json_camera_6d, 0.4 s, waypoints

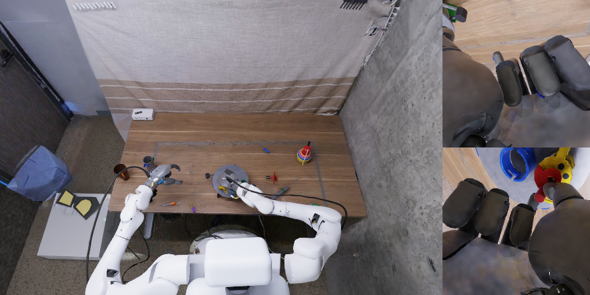R 21 209 1371, 11 34 94, 49 80 -35, 10, tips -44 -156 227, -44 -171 228, -22 -142 136, 2 -144 130, 17 -149 127. L -221 152 1324, 47 41 78, -27 -78 57, 58, tips -79 136 216, -78 204 217, -40 150 120, -16 154 117, 1 158 112. Camera 1402, -2 -54 -84
{"right": {"position": [0.021, 0.209, 1.371], "rotation": [0.867, -0.491, 0.079, 0.486, 0.803, -0.345], "gripper": 0.010, "thumb": [-0.044, -0.156, 0.227], "index": [-0.044, -0.171, 0.228], "middle": [-0.022, -0.142, 0.136], "ring": [0.002, -0.144, 0.130], "little": [0.017, -0.149, 0.127]}, "left": {"position": [-0.221, 0.152, 1.324], "rotation": [-0.839, 0.479, 0.256, -0.271, -0.778, 0.566], "gripper": 0.058, "thumb": [-0.079, 0.136, 0.216], "index": [-0.078, 0.204, 0.217], "middle": [-0.040, 0.150, 0.120], "ring": [-0.016, 0.154, 0.117], "little": [0.001, 0.158, 0.112]}}

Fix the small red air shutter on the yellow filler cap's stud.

{"right": {"position": [0.021, 0.209, 1.373], "rotation": [0.867, -0.492, 0.078, 0.486, 0.802, -0.348], "gripper": 0.000, "thumb": [-0.044, -0.156, 0.227], "index": [-0.044, -0.171, 0.228], "middle": [-0.022, -0.142, 0.136], "ring": [0.002, -0.144, 0.130], "little": [0.017, -0.149, 0.127]}, "left": {"position": [-0.221, 0.152, 1.324], "rotation": [-0.840, 0.479, 0.256, -0.271, -0.778, 0.566], "gripper": 0.060, "thumb": [-0.079, 0.136, 0.216], "index": [-0.078, 0.204, 0.217], "middle": [-0.040, 0.150, 0.120], "ring": [-0.016, 0.154, 0.117], "little": [0.001, 0.158, 0.112]}}
